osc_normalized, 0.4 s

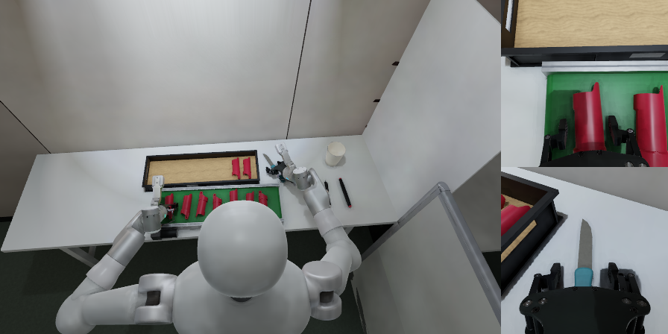R 643 -180 15, 68 36 -64, 46 -89 0, 60. L 435 312 53, 60 1 -80, 6 -100 3, 53. Camera -149 -12 1237, 54 -4 -84, -5 -100 1

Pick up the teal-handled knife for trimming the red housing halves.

[0.000, -0.002, 0.004, 0.000, 0.000, 0.000, 0.86, -0.008, -0.005, 0.022, -0.006, -0.003, -0.001, 1.00]
